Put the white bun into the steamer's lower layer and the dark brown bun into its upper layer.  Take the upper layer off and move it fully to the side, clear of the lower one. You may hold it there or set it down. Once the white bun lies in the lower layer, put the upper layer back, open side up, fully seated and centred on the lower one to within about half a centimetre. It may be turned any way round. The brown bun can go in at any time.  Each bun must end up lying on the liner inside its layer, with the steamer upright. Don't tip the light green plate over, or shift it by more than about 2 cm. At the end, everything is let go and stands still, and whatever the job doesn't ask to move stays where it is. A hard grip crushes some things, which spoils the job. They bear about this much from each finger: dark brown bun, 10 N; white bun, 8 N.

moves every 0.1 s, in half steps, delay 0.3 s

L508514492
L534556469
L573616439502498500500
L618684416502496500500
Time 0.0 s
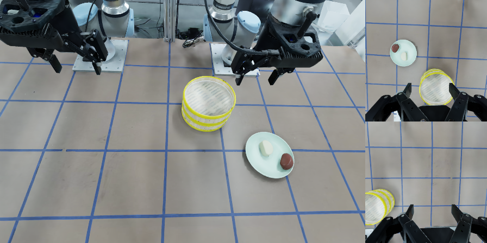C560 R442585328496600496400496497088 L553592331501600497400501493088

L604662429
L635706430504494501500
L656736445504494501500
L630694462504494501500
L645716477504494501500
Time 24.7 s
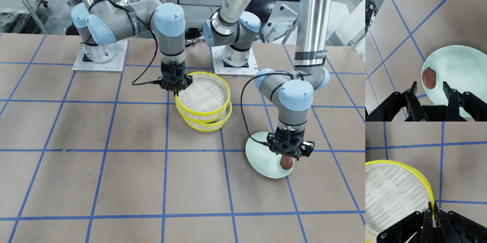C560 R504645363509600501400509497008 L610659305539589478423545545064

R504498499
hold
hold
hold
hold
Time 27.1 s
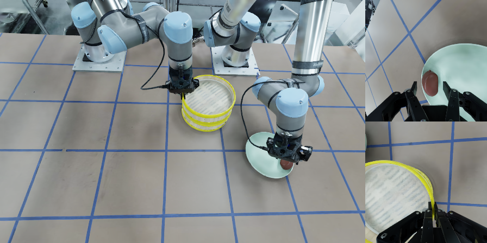C560 R509650363511599500401511497008 L613666303540588476424547545064

L498496502
L498496500
hold
hold
hold
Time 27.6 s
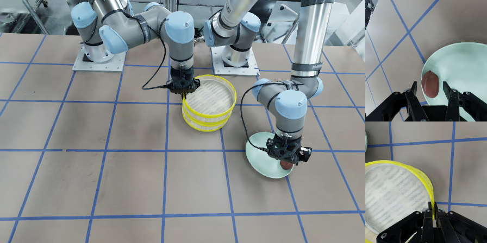C560 R510650363511599500401511497008 L613667303541588476424547545064

L502502498
R502500500 L502504498
R504500499 L505508497
R506500499 L505512497
R506500499499500504492 L507518497
R506500501 L509522496
R504500501498500508492 L509520496
R504500501500500508492 L509518496
R504500501500500508492 L507514497
R502500500500500508492 L504512499
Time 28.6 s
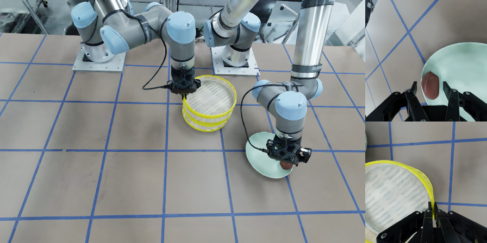C560 R511650363509600500400509497008 L614669302541588476424547545064

R502500500500500508492 L502508498
R502500502500500508492 L502506498
R502502502 L502506500500500500473
L502504500500500500473
L502504500500500500473
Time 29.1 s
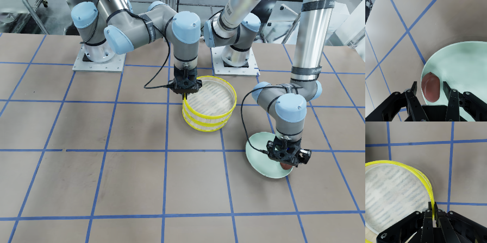C560 R511650363506600500400506497008 L615670302541588476424547545064

hold
L500502500500500500481
hold
hold
hold
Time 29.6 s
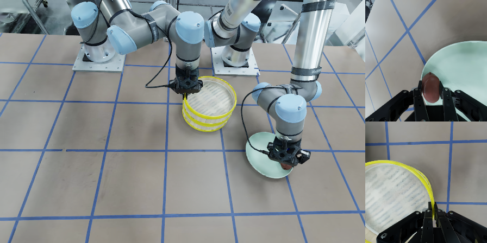C560 R511650363503600500400503497008 L615671301541588475424548545039

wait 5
L500490502
L498482502
L497476503
L498470502
L498470502
L500472502
L500474500
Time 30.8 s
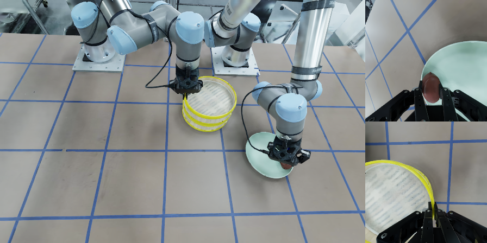C560 R511650363503600500400503497008 L615670302541588476424547545037

L498476500
L498478502
L496480501
L496480501
L496482501
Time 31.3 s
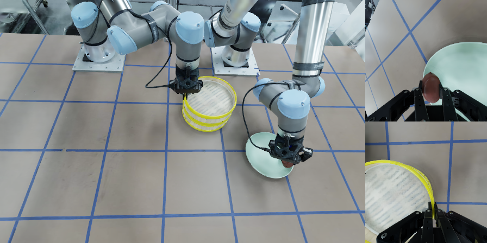C560 R511650363503600500400503497008 L614666302541588476424547545037

L498484502
L498486502
L498488502
L498488502
L498488502
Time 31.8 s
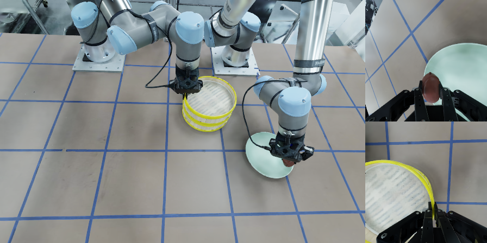C560 R511650363503600500400503497008 L614664303541588476424547545037

L497490503
L497490503
L497490503
L498490502
L498490502
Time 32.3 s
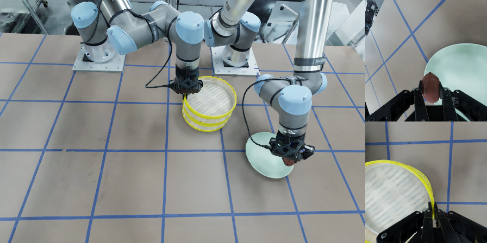C560 R511650363503600500400503497008 L613663303541588476424547545037

L498490502
L498490502
L498490502
L500492502
L500492500
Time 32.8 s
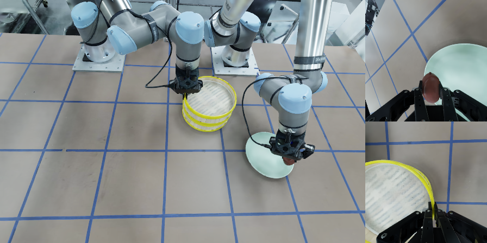C560 R511650363503600500400503497008 L613661303541588476424547545037

L500494500
L500496500
hold
hold
hold
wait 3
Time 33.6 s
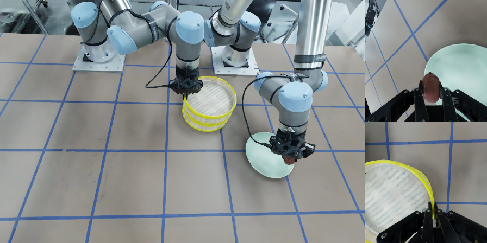C560 R511650363503600500400503497008 L612660304541588475424547545037

R500498500500500500521 L492496506502500502500
R500500500500500500521 L483490513
R500500500500500500521 L475488521503500505500
R500500500500500500521 L468484525
R500500500500500500514 L465484527503500505500
L465482529503502505500
L463482528503502505500
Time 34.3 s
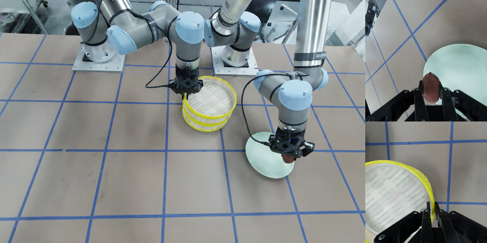C560 R511650363503600500400503497021 L611659305540588476424547545037

L467484527503500505500
R500488500 L465484527505500507500
R500476500 L465484527505500507500
R500464500 L465484527506500510500
R500458500 L465484527506500510500
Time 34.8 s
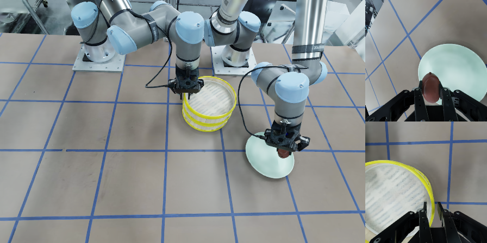C560 R511650363503600500400503497028 L606657309538590477423544546037

R500456500500500500540 L465484527506500510500
R498454500500500500540 L465484529506500510500
R498452500500500500540 L465484529506500510500
R496454499500500500540 L465484529506500510500
R488456499500500500540 L465484529506500510500
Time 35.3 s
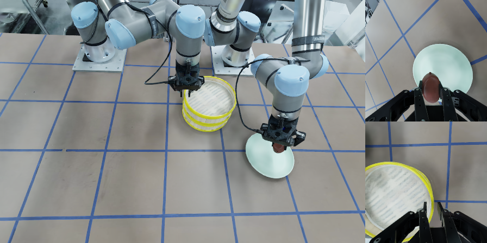C560 R511645363503600500400503497028 L601654313534592480421539547037

R482460498500500502534 L465482529506500510500
R476462499500500502520 L463482528506500510500
R472466498500500502519 L465484529506500510500
R466472498500500502512 L465484529506500510500
R462478497 L465484529506500510500
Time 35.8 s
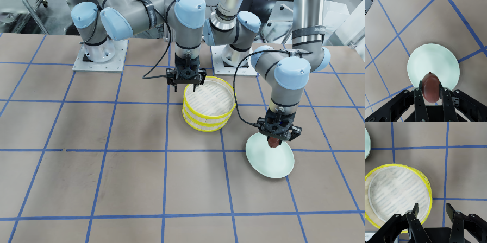C560 R510638363503600500400503497072 L595651317529594482419534548037

R457484499 L463482528506500510500
R453490498 L463482528506500510500
R451490497 L463482528506500510500
R449492497 L462482530506500510500
R449492499 L462482530506500512500
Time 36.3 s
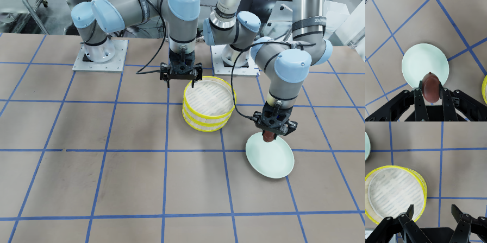C560 R505634363503600500400503497087 L590649321525596485418529549037

R453494500 L465484527506500510500
R455494500 L465484527506500510500
R455494500 L465484527506500510500
R453494498 L465482527506500510500
R451494497 L465482527506500510500
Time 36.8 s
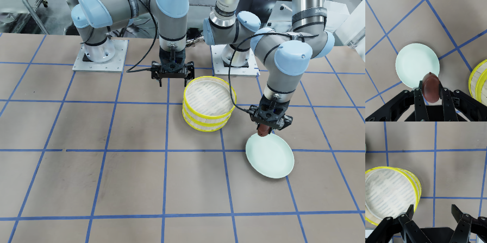C560 R498632362502600500400502497087 L585646326520597488417523550037

R451494499 L463480527506500510500
R451494499 L463480527506500510500
R451496499502500502500 L463480527506500510500
R455496500 L466482525504500509500
R455496500 L466482525504500509500
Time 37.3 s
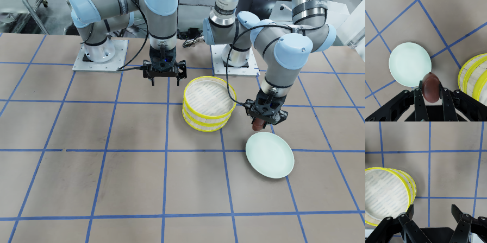C560 R491631361502600499400502497087 L579644330515599491416517551037

R453496498 L466484525504500509500
R451494497 L463484527506500510500
R451494497 L463486528506500510500
R449494499 L462486530506500512500
R449494499 L463484528506500512500
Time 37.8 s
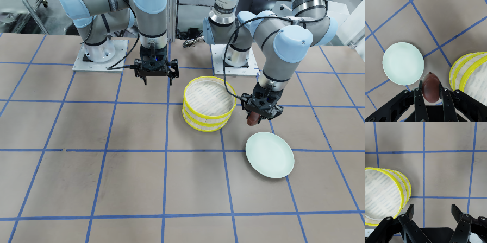C560 R484630361502600500400502497087 L574641334510599494415512551037

R449496499 L463484528506500512500
R455496500 L465486527506500510500
R455496500500500502500 L465490527505500507500
R455496500 L463490527503500505500
R453496500 L463492527
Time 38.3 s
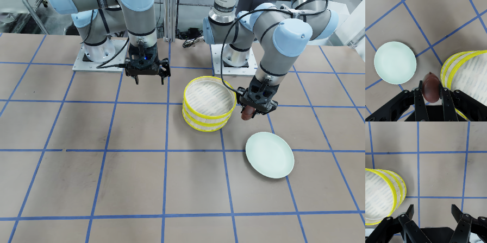C560 R477629360501600500400501497087 L569639339505600497414505551037

R451494499 L460494530501500504500
R451494499 L460496532
R449494497 L460496532503500505500
R449494497 L460496532
R455496498 L465496529
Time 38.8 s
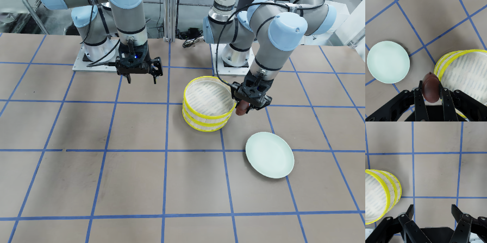C560 R470628360501600499400501497087 L563637343502600498414502551037

R459496499 L465498529
R465498500 L465500529
R469498501 L462500530
R471498500 L462500530
R473498500 L460500532
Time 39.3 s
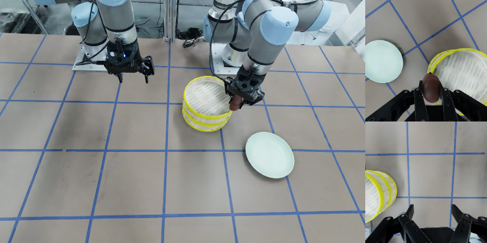C560 R463627359501600499400501497087 L558637347500600499414501551037

R473498500 L460502532
R473498500 L460502532
R475498501 L465502529
R479500501 L465502529
R483500502 L465502529
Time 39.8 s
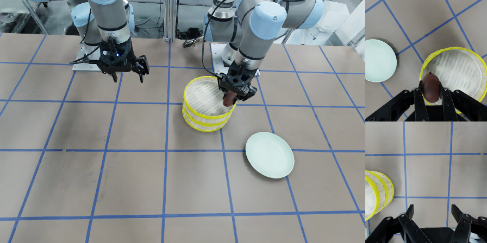C560 R459626359501600499400501497087 L552637352500600499414500551037

R485500503 L464504531
R487500501 L465504529
R487500501 L465508529
R487500501 L465512529
R487502501 L465516527
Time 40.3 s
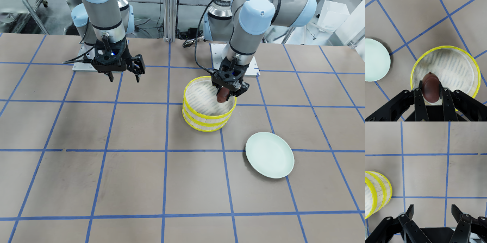C560 R456625359501600499400501497087 L546637356500600499414500551037

R489502502 L468518525
R489502502 L470526522
R491502502 L475532521
R491502502 L477536519
R491502502 L480538516
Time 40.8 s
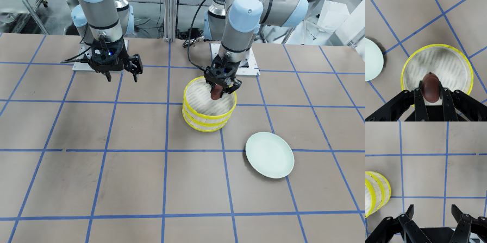C560 R454625359501600499400501497087 L541639361500600500414500551037

R491502502 L485542513
R494502501 L488544508
R494502501 L492548506
R496502501 L495546505
R496502501 L497540503
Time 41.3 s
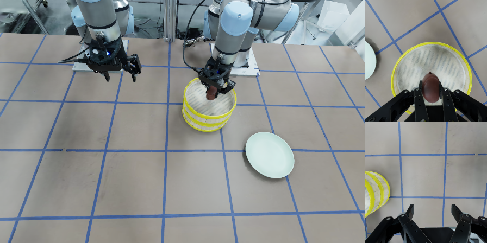C560 R453625359501600499400501497087 L538644363500600499414500551037

R495502503 L498536502
R495502503 L498526500
L500520500
L500512500500500500527
L500508500500500500527
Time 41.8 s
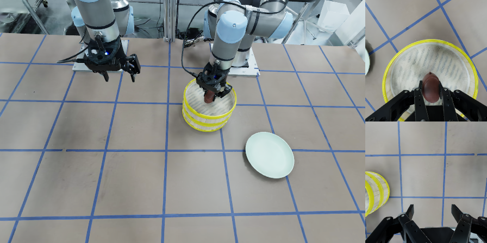C560 R452625359501600499400501497087 L537650364500600499414500551037

L500506500500500500527
L500504500500500500527
L500502500500500500519
hold
hold
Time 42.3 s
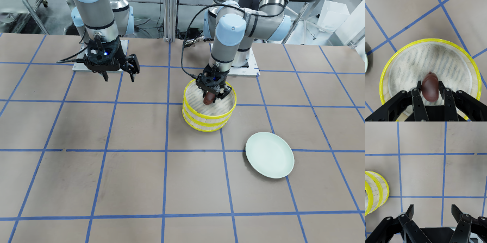C560 R452625359501600500400501497087 L537651364500600499414500551053

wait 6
L500488500
L500476500
L500464500
L498458498
L500454498500500500524
L498452498500500500524
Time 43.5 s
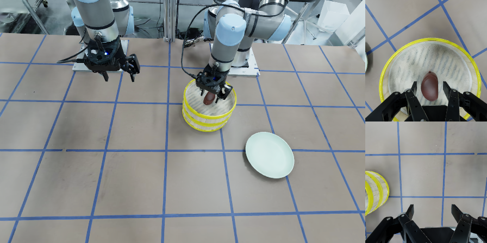C560 R452625359501600500400501497087 L537651364500600500414500551064

L500450498500500500524
L500452498500500500524
L500454500500500500516
L500456500
L500460498
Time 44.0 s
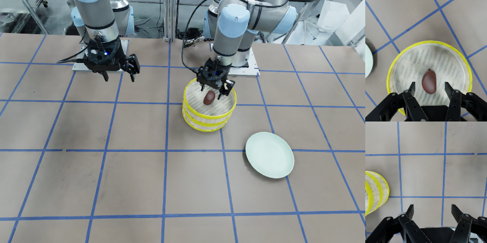C560 R452625359501600500400501497087 L537644364500600500414500551080

L498462498
L498466498
L498468498
L500474498
L500476498
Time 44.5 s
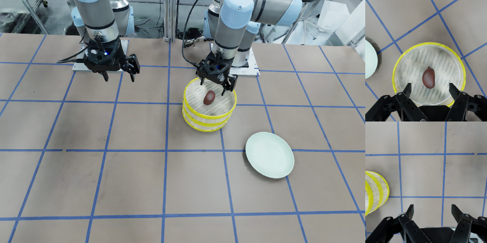C560 R452625359501600500400501497087 L537638364500600500414500551088

L500478498
L500480498
L500482498
L500482498
L500484498
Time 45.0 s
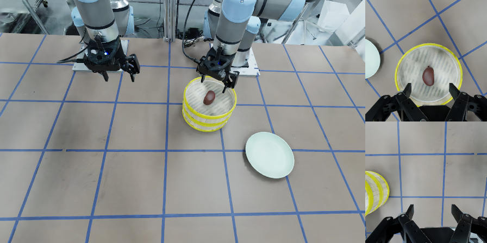C560 R452625359501600500400501497087 L537634364500600500414500551088

L500484498
L500486498
L500488498
L500488498
L500488498
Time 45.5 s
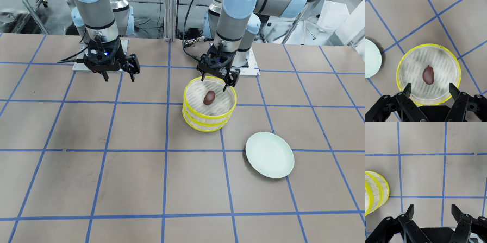C560 R452625359501600500400501497087 L537632364500600500414500551088

L500490498
L500490498
L500490498
L500490498
L500490498
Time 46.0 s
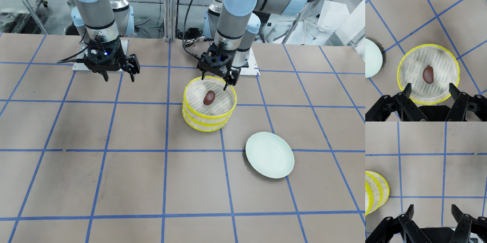C560 R452625359501600500400501497087 L537631364500600500414500551088

L500488498
L500488498
L500490498
L500494498
L500496498
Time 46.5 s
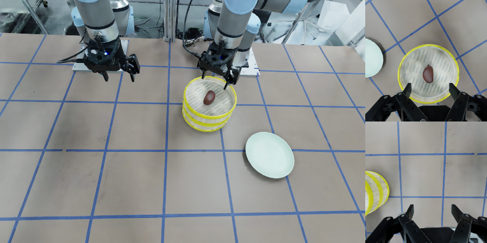C560 R452625359501600500400501497087 L537630364500600500414500551088

hold
hold
hold
hold
hold
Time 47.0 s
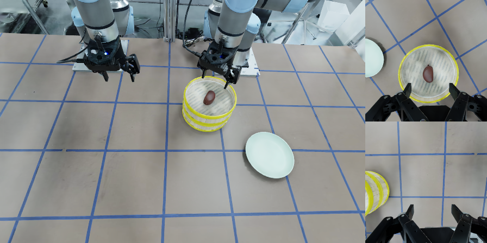C560 R452625359501600500400501497087 L537629364500600500414500551088

hold
hold
hold
hold
hold
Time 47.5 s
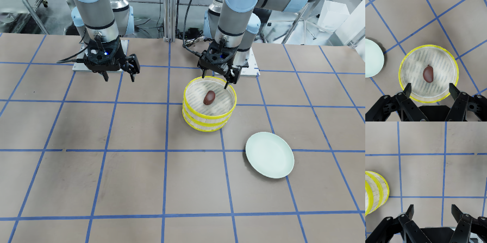C560 R452625359501600500400501497087 L537629364500600500414500551088

hold
hold
hold
hold
hold
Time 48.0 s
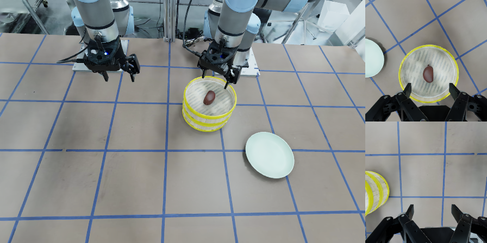C560 R452625359501600500400501497087 L537629364500600500414500551088

done
